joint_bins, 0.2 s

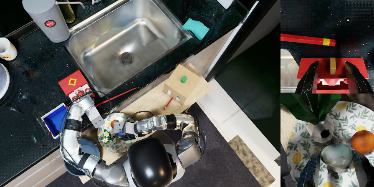R joints -37 -23 54 -28 50 60 -5, 187 80 -51, 17 71 -68, 97 -23 0, 46. L joints -86 60 -76 20 25 -43 -71, 355 182 28, 33 10 -94, -27 96 1, 37. Camera 4 45 1070, 29 -10 -95, -33 -95 0

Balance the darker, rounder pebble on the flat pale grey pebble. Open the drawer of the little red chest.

128 128 130 130 126 126 129 1 128 128 128 128 128 128 128 123
